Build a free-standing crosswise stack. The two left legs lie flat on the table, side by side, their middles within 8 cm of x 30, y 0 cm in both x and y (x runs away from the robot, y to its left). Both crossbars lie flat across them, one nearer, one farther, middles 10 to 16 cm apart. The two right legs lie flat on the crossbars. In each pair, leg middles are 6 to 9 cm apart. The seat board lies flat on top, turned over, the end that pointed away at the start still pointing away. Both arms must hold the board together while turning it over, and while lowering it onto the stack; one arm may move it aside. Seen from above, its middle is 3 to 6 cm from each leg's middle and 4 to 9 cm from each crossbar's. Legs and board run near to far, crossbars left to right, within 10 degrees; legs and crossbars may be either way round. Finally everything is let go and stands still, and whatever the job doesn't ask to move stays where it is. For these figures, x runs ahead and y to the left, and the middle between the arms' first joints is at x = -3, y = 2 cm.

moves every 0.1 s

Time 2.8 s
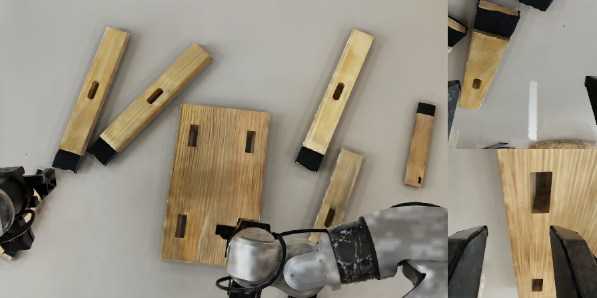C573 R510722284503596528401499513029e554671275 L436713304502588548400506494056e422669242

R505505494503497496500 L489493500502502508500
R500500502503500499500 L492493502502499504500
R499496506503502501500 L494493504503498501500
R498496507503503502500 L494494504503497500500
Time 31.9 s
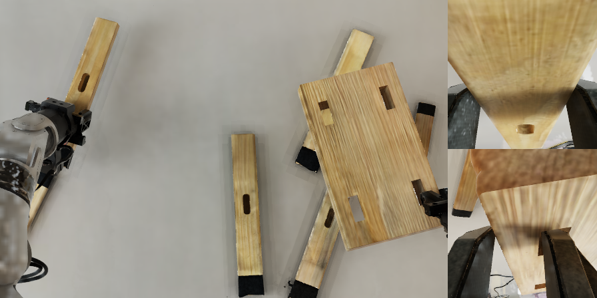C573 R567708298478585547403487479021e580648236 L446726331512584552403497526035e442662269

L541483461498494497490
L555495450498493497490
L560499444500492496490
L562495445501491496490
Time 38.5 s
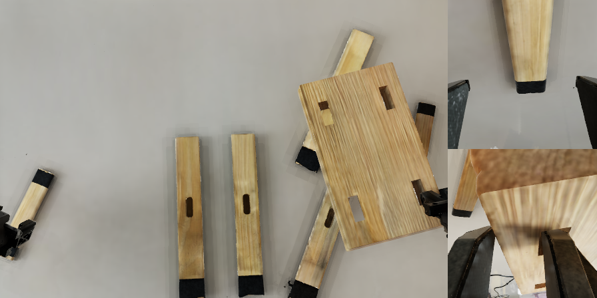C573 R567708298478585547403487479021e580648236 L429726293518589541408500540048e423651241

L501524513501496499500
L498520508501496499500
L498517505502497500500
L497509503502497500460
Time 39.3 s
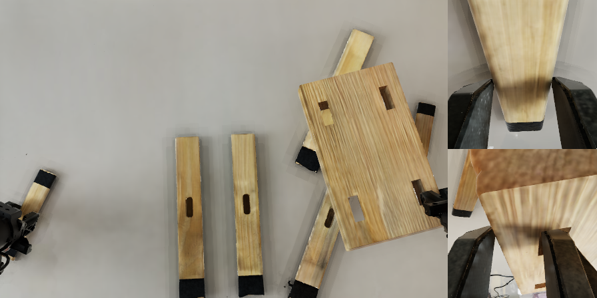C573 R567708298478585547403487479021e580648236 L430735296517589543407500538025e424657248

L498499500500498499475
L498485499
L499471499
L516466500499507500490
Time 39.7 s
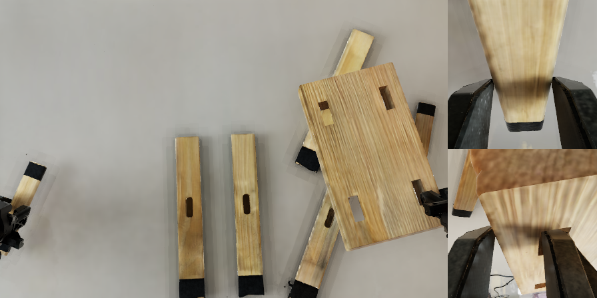C573 R567708298478585547403487479021e580648236 L429728298517588545406500535025e424653246

L531470499498514501490
L553483502498525501490
L569493506499532501490
L577500508499536501490
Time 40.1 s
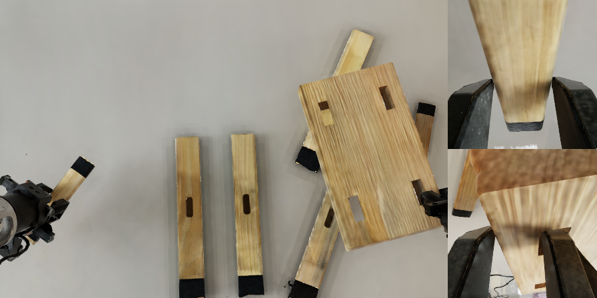C573 R567708298478585547403487479021e580648236 L444723299526589537417501556025e426650248

L578497511501537500490
L576496512502537500490
L575495515503536500490
L574494516503535499490
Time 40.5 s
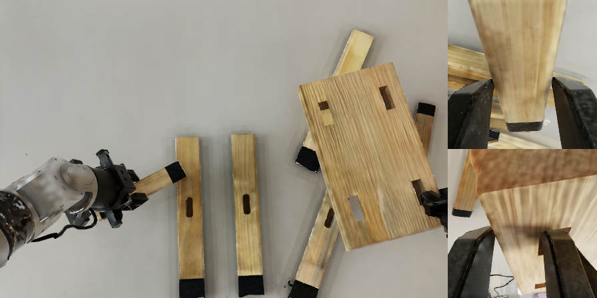C573 R567708298478585547403487479021e580648236 L475724303542589516457503590025e439652265

L572493517503534499490
L562493517503529499490
L552495517504524499490
L531501514504514499490
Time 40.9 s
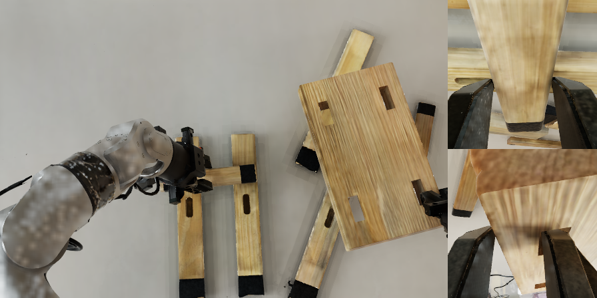C573 R567708298478585547403487479021e580648236 L498725307546589501491503600025e455656275

L516507511503507499490
L504504508503502500490e511502502
L503499506e508497501
L500497504
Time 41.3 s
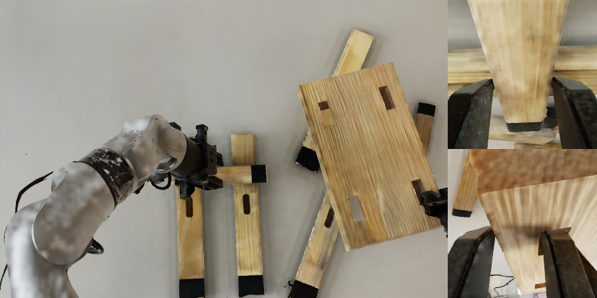C573 R567708298478585547403487479021e580648236 L500727308546589500495502600025e459658276

L501496504
L502495504
L501496504
L501496503
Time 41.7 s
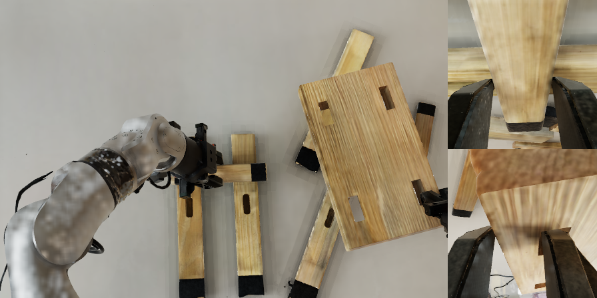C573 R567708298478585547403487479021e580648236 L500727309546589501495501600025e459658276

L501497502
L501498501
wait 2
L500504500
L500508500
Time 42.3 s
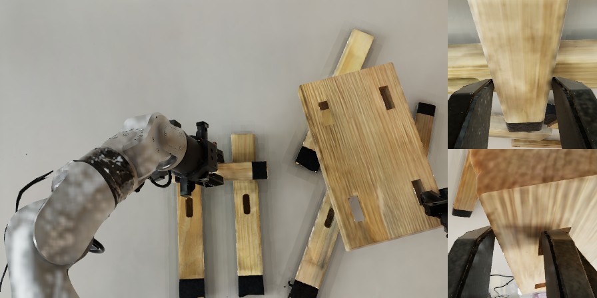C573 R567708298478585547403487479021e580648236 L500727309546589502495501600025e459658276

L500511500
L498512500
L498509500500500500515
L498505500500500500515e505500501
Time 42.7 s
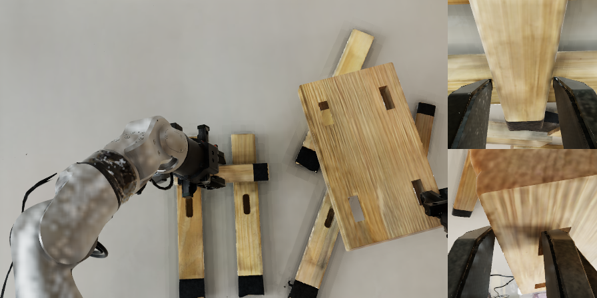C573 R567708298478585547403487479021e580648236 L501729309547588502495501600032e460660276

L498503500500501501512e505498500
L498502500
L497501501
L498501500
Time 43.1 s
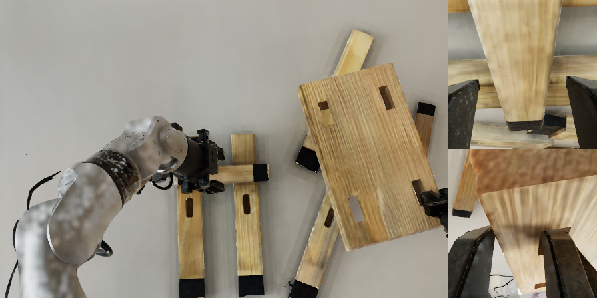C573 R567708298478585547403487479021e580648236 L500730309546589501496501600039e461659276

hold
L498487500
L497472499
L491464497494495495531
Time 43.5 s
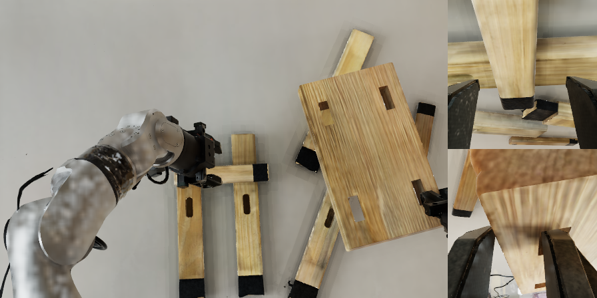C573 R567708298478585547403487479021e580648236 L499725310546589503496499600039e460656276

L487466495488489490531
L483479495481482483518
L483489495477478479500
L481496498475475477500
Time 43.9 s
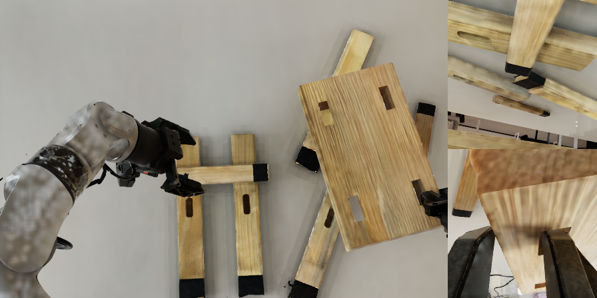C573 R567708298478585547403487479021e580648236 L491717308563577496475525593069e450655273

L480495501476474476500
R491497502500496500490 L480493502476474476500
R481493504500492500490 L479492502476474475500
R466487506501485501490 L479490501475474475500
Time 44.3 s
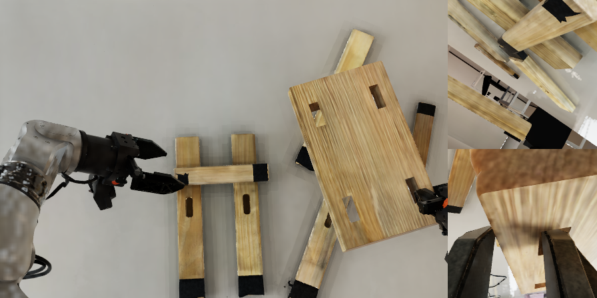C573 R563707299476585546404488473021e580647238 L483717307583555501460560570069e443663270

R457483508501482503490 L478489500475474475500
R450482507500478504490 L478485496475475475500
R448482506500476503490 L477482492474476474500
R450484502500474503490 L478474482474478473500
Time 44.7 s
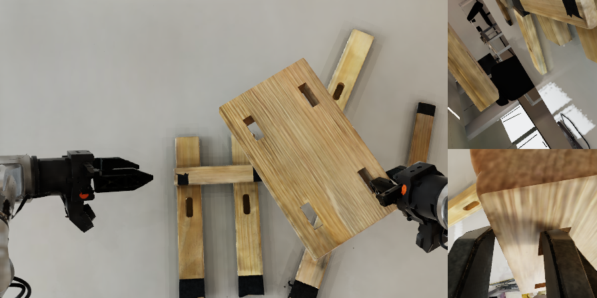C573 R549701301464585539414487451021e578644244 L474714306593534514463584540069e438668266

R453485500500473503490 L481468472473481471500
R459488498501472502490 L488463465476487473500
R464490498501472501490e491498519 L494464463478492475500
R471492498502475501490e493501516 L498471469484496480500
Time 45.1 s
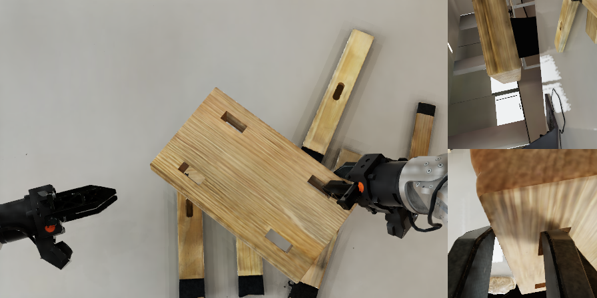C573 R531698299450584520440483422021e573641253 L466701294595509529489599508069e427662255

R475492498502478501490 L500478476488497484500
R481492499502484500490 L502488486493499491500
R487495500501488500490 L502494493496500495500
R494497500500494500490 L502498497498500498500e497504496
